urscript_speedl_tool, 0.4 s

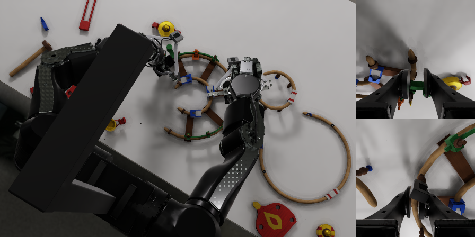R 168 1171 310, 5 100 0, -99 5 -10, 12. L -36 1161 422, 27 94 21, -61 0 79, 24. Camera 1193, 0 98 21, 100 0 0

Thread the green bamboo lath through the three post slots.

speedl(in_tool([-0.001, 0.001, -0.002, -0.01, -0.01, -0.01]), a=5) # right
rq_move(255) # right
speedl(in_tool([0.006, 0.000, 0.036, 0.00, 0.00, 0.00]), a=5) # left
rq_move(184) # left
